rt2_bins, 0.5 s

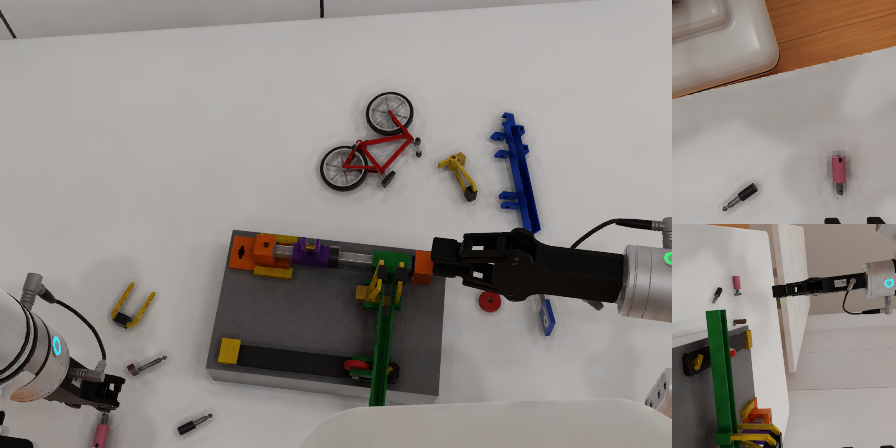R 313 -81 187, 30 94 -18, 8 16 98, 20. L 250 239 86, 3 0 -100, 23 97 0, 21. Camera 87 33 753, 42 -4 -91, -10 -100 0

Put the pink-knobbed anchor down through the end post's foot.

0 128 128 128 128 128 128 173 127 131 127 129 128 134 170
